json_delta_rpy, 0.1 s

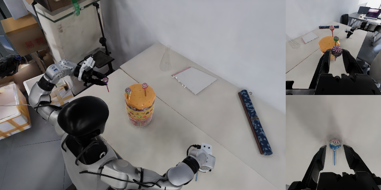R 328 -309 21, 24 12 -96, 41 -91 -1, 42. L 229 190 310, 53 -78 -32, -82 -57 1, 26. Camera -94 -339 947, 46 43 -78, 69 -73 0

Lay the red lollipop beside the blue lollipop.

{"right": {"position": {"x": 0.4, "y": 1.3, "z": 15.4}}, "left": {"grip": 0.00}}
